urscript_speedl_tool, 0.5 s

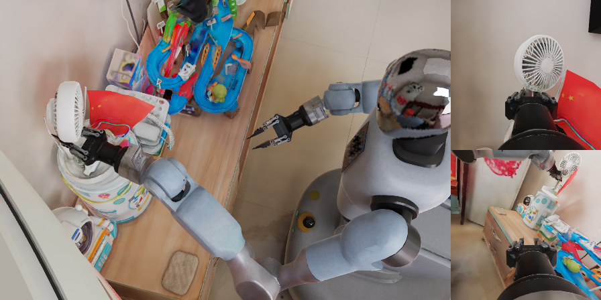R 84 1560 749, -88 34 -33, -47 -47 75, 34. L -408 1221 616, -91 0 42, 42 0 91, 26. Camera 1959, 0 91 42, 100 0 0

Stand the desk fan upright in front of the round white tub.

speedl(in_tool([0.000, 0.000, 0.000, 0.00, 0.00, 0.00]), a=5) # right
rq_move(172) # right
speedl(in_tool([0.002, 0.033, -0.117, -0.21, 0.01, 0.01]), a=5) # left
rq_move(255) # left
